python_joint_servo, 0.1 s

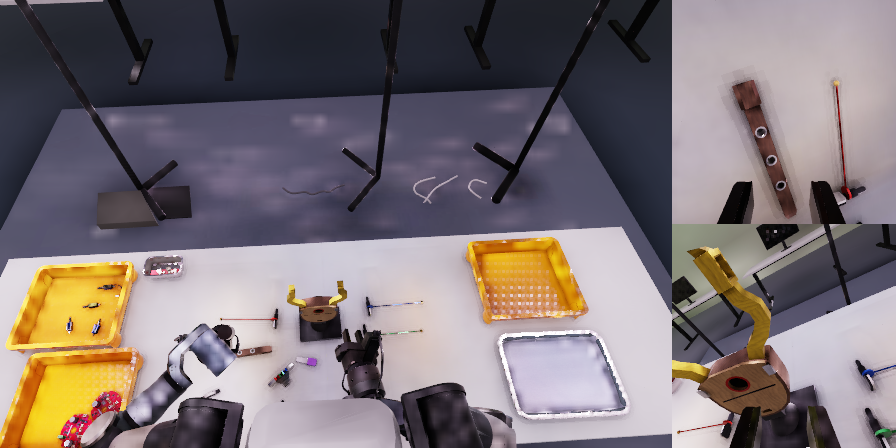R joints -17 -38 67 -125 70 68 25, 295 -80 201, 96 15 -23, 3 -89 -45, 27. L joints -15 58 -16 -129 28 86 -35, 302 312 127, 33 15 -93, 93 -21 29, 33. Camera -98 -22 1317, 57 -2 -82, -5 -100 -1
right.servo_j([-0.300, -0.657, 1.164, -2.179, 1.217, 1.191, 0.428])
right.gripper.move(0.027)
left.servo_j([-0.253, 1.008, -0.286, -2.244, 0.484, 1.494, -0.602])
left.gripper.move(0.033)

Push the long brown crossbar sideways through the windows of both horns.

right.gripper.move(0.026)
left.servo_j([-0.281, 1.034, -0.173, -2.008, 0.746, 1.468, -0.539])
left.gripper.move(0.038)
